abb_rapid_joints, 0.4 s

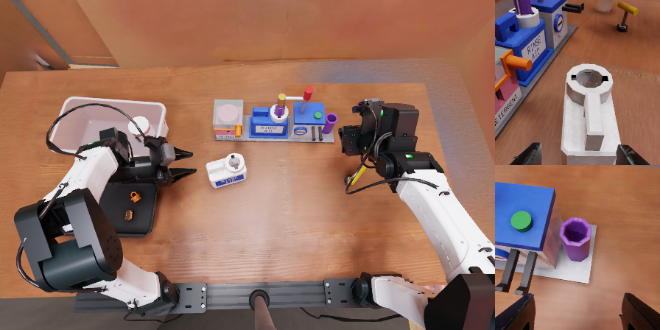R joints 0 82 55 -18 -7 -3, 397 -239 160, 69 10 -72, 10 -99 -4, 51. L joints 17 106 64 -57 69 97, 327 187 143, 22 -91 -36, -97 -25 3, 43. Camera 68 36 801, 35 0 -94, -3 -100 -1
T_ROB_R: MoveAbsJ [-0.1,81.9,54.5,-18.4,-6.8,-3.1], vmax, fine, tool0;
T_ROB_R: g_MoveTo 51.5;
T_ROB_L: MoveAbsJ [17.3,105.6,64.3,-57.4,68.9,97.2], vmax, fine, tool0;
T_ROB_L: g_MoveTo 42.7;

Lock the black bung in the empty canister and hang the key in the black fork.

T_ROB_R: MoveAbsJ [-34.2,79.5,36.6,-22.2,-53.5,-54.6], vmax, fine, tool0;
T_ROB_R: g_MoveTo 93.3;
T_ROB_L: MoveAbsJ [16.2,104.3,54.9,-43.9,71.0,93.0], vmax, fine, tool0;
T_ROB_L: g_MoveTo 43.7;
